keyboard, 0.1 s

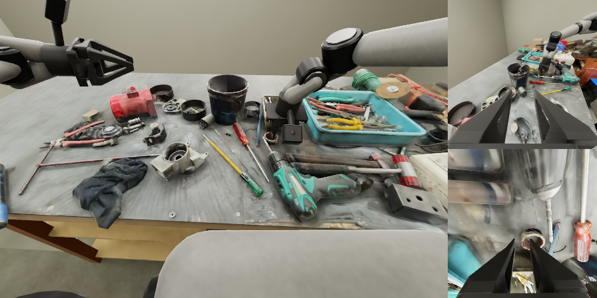R 164 339 391, 1 100 8, -100 1 9, 26. L -216 140 406, 91 17 37, 38 0 -93, 39. Base. Camera 365, 0 71 70, 100 0 0

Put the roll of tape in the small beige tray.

R> f3
